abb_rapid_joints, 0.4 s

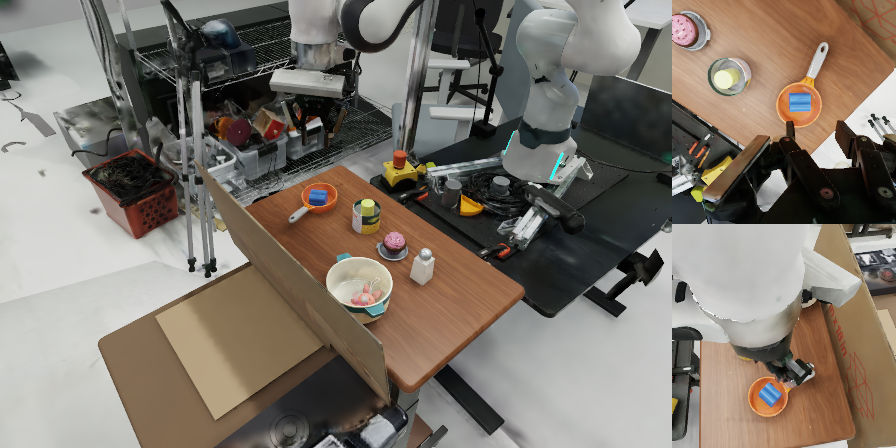R joints 11 16 -31 -115 11 129 110, 568 -191 192, 2 0 -100, 70 -71 1, 47. Camera 984 508 655, -42 -63 -66, -83 56 0
MoveAbsJ [10.7,16.4,-30.9,-115.0,10.9,129.4,109.7], vmax, fine, tool0;
g_MoveTo 46.8;

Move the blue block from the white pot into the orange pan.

MoveAbsJ [10.3,17.1,-30.9,-114.1,10.7,127.9,108.5], vmax, fine, tool0;
g_MoveTo 46.9;
